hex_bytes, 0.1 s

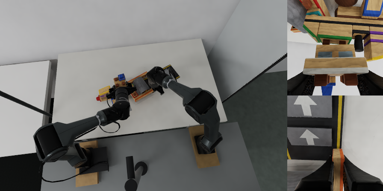R 48 874 390, -2 100 2, 54 3 -84, 15. L -129 729 344, -17 61 77, -96 8 -27, 63. Camera 908, -2 93 37, 100 2 0

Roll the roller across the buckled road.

800800800800800800FFF80C804807800800800C4C
